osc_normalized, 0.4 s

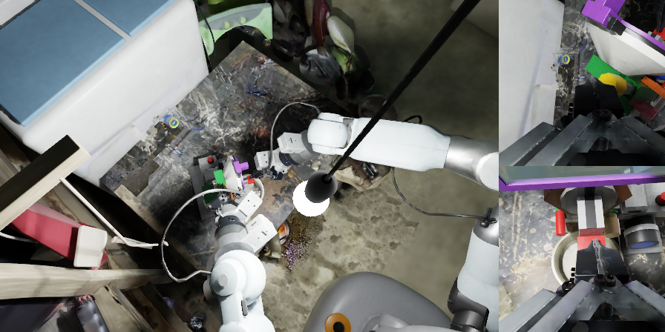R 627 -219 192, 46 46 -76, 71 -71 0, 0. L 654 -127 330, 54 -54 -64, -75 4 -66, 0. Camera 483 17 1099, 17 -28 -94, -85 -53 0

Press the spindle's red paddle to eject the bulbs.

[-0.004, 0.004, 0.110, 0.001, -0.002, 0.000, 1.00, 0.000, 0.000, 0.000, 0.000, 0.000, 0.000, 1.00]
